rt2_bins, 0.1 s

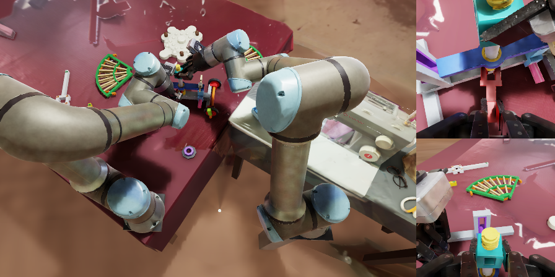R 532 193 181, 17 74 -65, 98 -22 1, 33. L 459 226 96, 29 -13 -95, -38 -92 1, 14. Camera -198 44 975, 47 3 -88, 3 -100 -1

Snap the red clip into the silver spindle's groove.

0 128 128 128 128 128 128 255 130 128 128 128 128 128 254
